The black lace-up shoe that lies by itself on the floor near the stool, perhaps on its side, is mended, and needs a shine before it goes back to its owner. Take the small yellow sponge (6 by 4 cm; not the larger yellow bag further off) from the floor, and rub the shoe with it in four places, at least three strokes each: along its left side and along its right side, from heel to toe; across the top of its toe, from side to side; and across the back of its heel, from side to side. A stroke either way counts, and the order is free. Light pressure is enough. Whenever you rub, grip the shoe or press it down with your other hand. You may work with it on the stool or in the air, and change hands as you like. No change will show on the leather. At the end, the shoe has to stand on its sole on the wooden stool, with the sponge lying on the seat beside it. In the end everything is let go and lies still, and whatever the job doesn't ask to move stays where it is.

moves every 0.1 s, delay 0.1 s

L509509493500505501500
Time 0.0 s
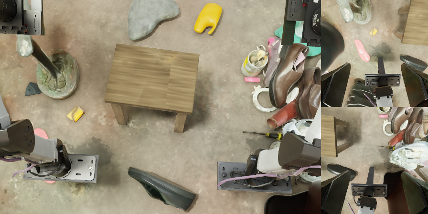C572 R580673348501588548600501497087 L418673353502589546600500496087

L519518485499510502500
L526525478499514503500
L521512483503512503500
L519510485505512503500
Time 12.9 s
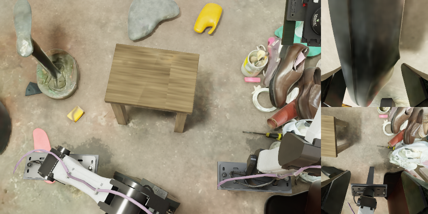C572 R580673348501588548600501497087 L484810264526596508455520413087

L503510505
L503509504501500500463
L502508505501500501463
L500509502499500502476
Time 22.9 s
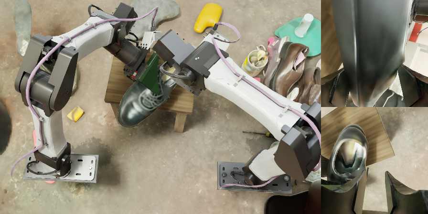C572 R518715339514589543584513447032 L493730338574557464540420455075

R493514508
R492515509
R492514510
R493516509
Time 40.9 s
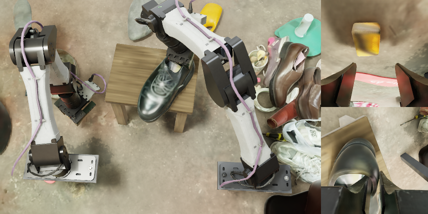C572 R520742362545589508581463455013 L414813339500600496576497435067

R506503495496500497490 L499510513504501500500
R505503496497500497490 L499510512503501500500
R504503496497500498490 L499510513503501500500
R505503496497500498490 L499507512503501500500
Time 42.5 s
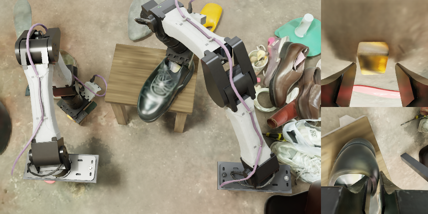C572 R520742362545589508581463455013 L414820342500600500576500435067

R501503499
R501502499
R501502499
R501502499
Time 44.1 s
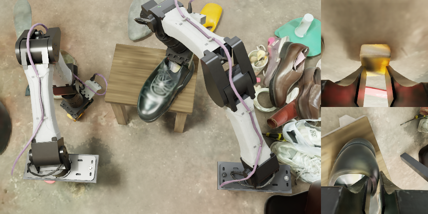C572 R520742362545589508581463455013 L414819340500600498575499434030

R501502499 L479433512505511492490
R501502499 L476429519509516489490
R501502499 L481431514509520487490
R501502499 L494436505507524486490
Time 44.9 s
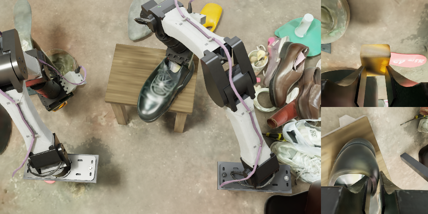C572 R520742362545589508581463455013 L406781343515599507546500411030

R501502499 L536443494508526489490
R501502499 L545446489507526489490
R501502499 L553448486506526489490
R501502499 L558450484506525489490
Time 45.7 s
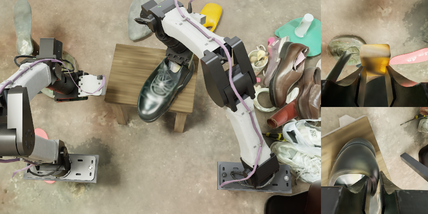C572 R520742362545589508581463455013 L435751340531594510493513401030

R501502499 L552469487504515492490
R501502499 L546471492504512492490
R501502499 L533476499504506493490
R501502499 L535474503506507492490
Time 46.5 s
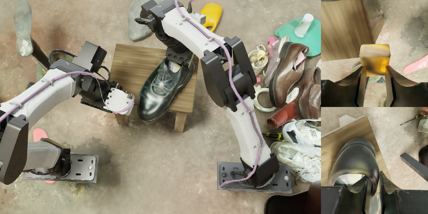C572 R520742362545589508581463455013 L460742333537593501461517409030

R501502499 L544475502507510492490
R501502499 L535479504506507492490
R501502499 L531483506505505493490
R501502499 L528485507504505493490
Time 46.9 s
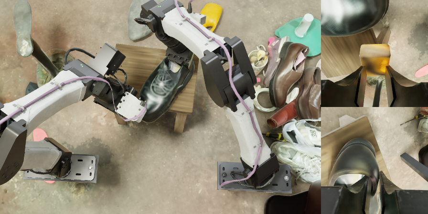C572 R520742362545589508581463455013 L469739332539592499451520415030

R501502499 L529485508505505493490
R501502499 L528484509506504492490
R501502499 L526484509506504492490
R501502499 L525484510506503492490
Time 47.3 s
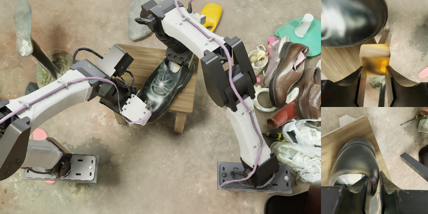C572 R520742362545589508581463455013 L473739330539592497446520418030

R501502499 L525484511506503492490
R501502499 L526484512506503492490
R501502499 L526484512506503492490
R501502499 L523484512506502492490
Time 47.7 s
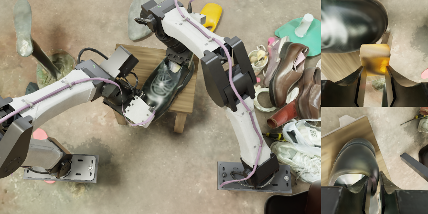C572 R520742362545589508581463455013 L476738330539592495443520420030

R501502499 L520484512506501492490
R501502499 L517484512506501492490
R501502499 L517485512506500492490
R501502499 L517484512506500492490
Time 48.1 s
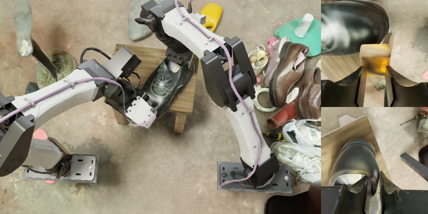C572 R520742362545589508581463455013 L477738330539592496442521421030

R501502499 L515486511505500493490
R501502499 L511489507503500494490
R501502499 L506493503502500496490
R501502499 L503496500
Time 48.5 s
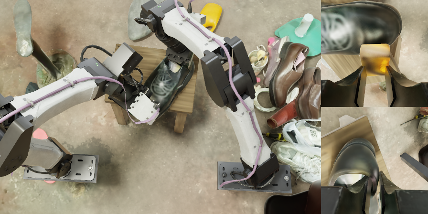C572 R520742362545589508581463455013 L480735333543590500443527422030

R501502499 L502497499
R501502499 L501497498
R501502499 L500499498
R501502499
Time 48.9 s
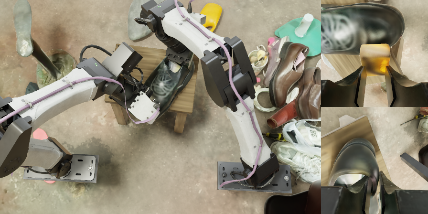C572 R520742362545589508581463455013 L481734333545589501443529423030

R501502499
R501502499 L499501499
R501502499 L499501499
R501502499 L499501499
R501502499 L499501499
R501502499 L499501499
R501502499 L499501499
R501502499
R501502499 L499501499
R501502499 L499501499
R501502499
R501502499
R501502499
R501502499 L496507500500502501490
R501502499 L494513501501504501490
R502502499 L498519501501503501490
R501502499 L502525500501503501490
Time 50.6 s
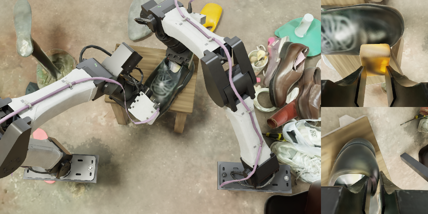C572 R520742362545589508581463455013 L480735333545589500442529424030

R501502499 L508522498502502502490
R501502499 L513520495503502503490
R501502499 L515513492505501505490
R501502499 L511510494505499507490
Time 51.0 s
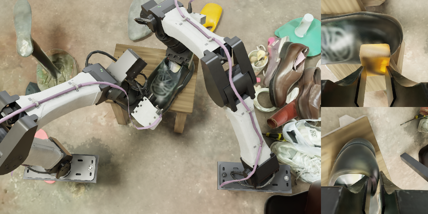C572 R520742362545589508581463455013 L485738330545589499439530427030

R501502499 L506508496505497508490
R501502499 L504506500505496507490
R501502499 L505504501504497506490
R501502499 L506503502504498505490
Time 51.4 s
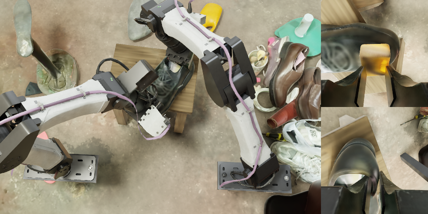C572 R520742362545589508581463455013 L488739327540592503437530428030

R501502499 L507502502504498505490
R501502499 L507501501504498505490
R501502499 L506501501503498504490
R501502499 L503502503502498504490
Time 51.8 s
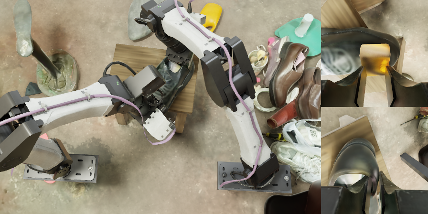C572 R520742362545589508581463455013 L490739326538592505436530429030

R501502499 L500503505502498503490
R501502499 L499504506502498503490
R501502499 L499504506502498503490
R501502499 L498504506502499503490
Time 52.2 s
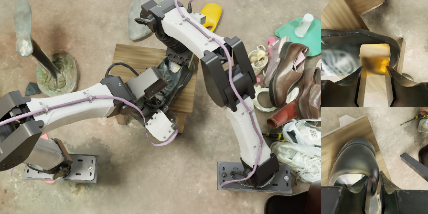C572 R520742362545589508581463455013 L491739326538593505437530428030

R501502499 L499503505502499503490
R501502499 L499502505502499502490
R502502499 L499502504
R501502499 L499501503
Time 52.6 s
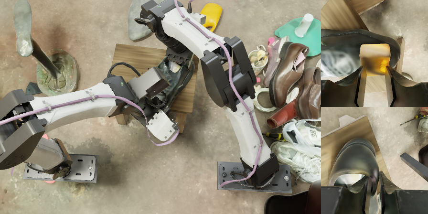C572 R520742362545589508581463455013 L491739326536593506437529428030

R501502499 L499501503
R501502499 L500501503
R501502499 L500501502
R501502499 L500500502
R501502499 L500500502
R501502499 L500500502
R501502499 L500500502
R501502499
R501502499 L511500492505501506490
R502502499 L521500481510502512490
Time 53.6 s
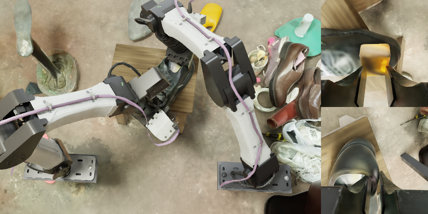C572 R520742362545589508581463455013 L490739326534594508436529428030

R502502499 L521500482509502511490
R501502499 L527502477508502509490
L530505473507501509490
L532506470505501507490
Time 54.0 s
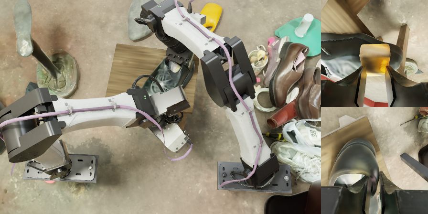C572 R520742362545589508581462455013 L496740323516596524429527435030

L534507467
L514493477495498498490
L493475489495497499490
R501502499 L485470495495497499490
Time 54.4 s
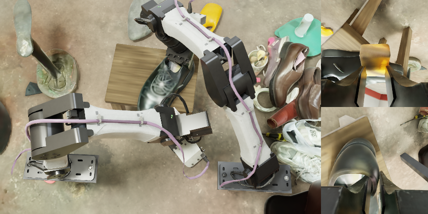C572 R520742362545589508581462455013 L505741317515595526427528438030

L477470501492497496490
R501502499 L472475507489497492490
L467481510486498490490
R501502499 L463488507484501490490
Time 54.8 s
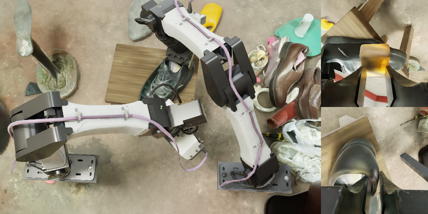C572 R520742362545589508581462455013 L499733322521595525433533433030

R501502499 L467498506483503489490
R501502499 L470506507482504488490
R501502499 L472511509482505486490
R501502499 L476511509483506484490
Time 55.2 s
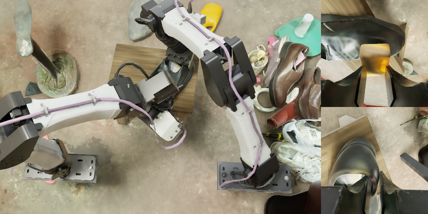C572 R520742362545589508581462455013 L486734330527595515440529426030

R501502499 L485516507485507482490
R501502499 L494522504486508482490
R501502499 L509517492491509486490
R501502499 L520510483494509491490
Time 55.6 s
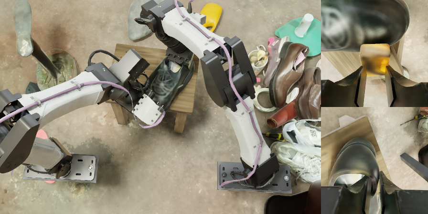C572 R520742362545589508581462455013 L478741337537593508444528422030

R501502499 L531500471499509497490
R501502499 L536494463502507503490
R501502499 L531493467501504504490
L531494467503502507490
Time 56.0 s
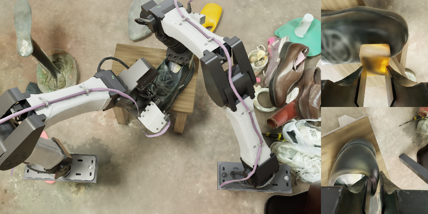C572 R521742362546588508582461457013 L488740331533594512436532430030

L531498465504501510490
L525499468503501508490
L525503467503500509490
L523508468504499512490
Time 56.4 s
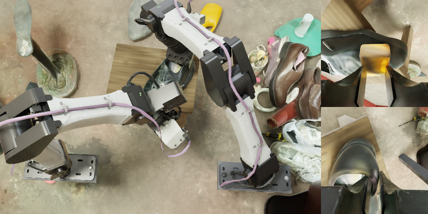C572 R521742362546588508582461457013 L496739325523595521431531435030

L525509467503499510490
L526509467499499505490
L507494476495498501490
L490476488494497500490
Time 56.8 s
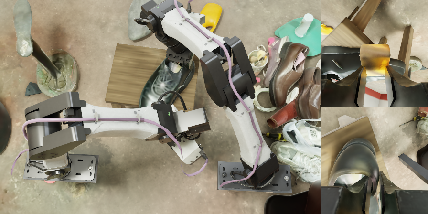C572 R521742362546588508582461457013 L506742317515595526427529438030

L483470494495498500490
L476470500492498496490
L472475506489498492490
L467481510486498490490
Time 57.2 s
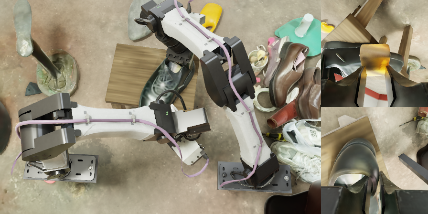C572 R521742362546588508582461457013 L503734320519594526431532435030

L464489507483500491490
L467499506482503490490
L468506507482504488490
L469511508482505486490
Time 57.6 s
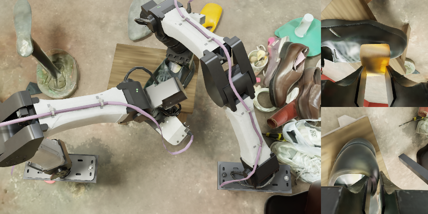C572 R521742362546588508582461457013 L490733328526595518438530428030

L475510509483506484490
L487516507485508482490
L495523504486508482490
L508518492491509486490
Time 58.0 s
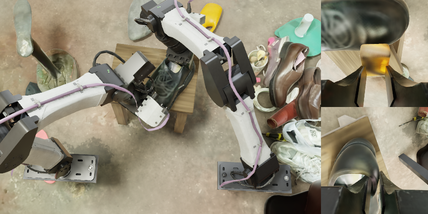C572 R521742362546588508582461457013 L479739336535593509443528423030

L519511483494509491490
L531500472499509498490
L537494463502507503490
L530493468502504504490
